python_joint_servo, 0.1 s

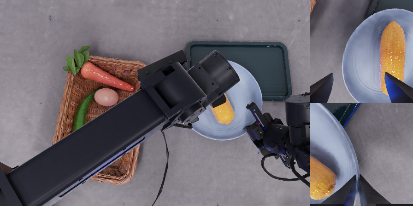R joints 9 68 40 -34 -15 62, 259 -208 69, 35 32 -88, -67 -57 -48, 4. L joints -55 122 115 -66 -7 -76, 304 -71 126, 24 -16 -96, 37 -90 24, 64. Camera 131 2 754, 27 0 -96, 0 -100 0
right.servo_j([0.161, 1.194, 0.690, -0.599, -0.264, 1.088])
right.gripper.move(0.004)
left.servo_j([-0.960, 2.135, 2.004, -1.154, -0.121, -1.323])
left.gripper.move(0.064)

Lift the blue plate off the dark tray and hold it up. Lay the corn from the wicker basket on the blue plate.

right.servo_j([0.082, 1.276, 0.743, -0.587, -0.318, 0.990])
right.gripper.move(0.000)
left.servo_j([-0.949, 2.056, 1.919, -1.145, -0.118, -1.312])
left.gripper.move(0.071)
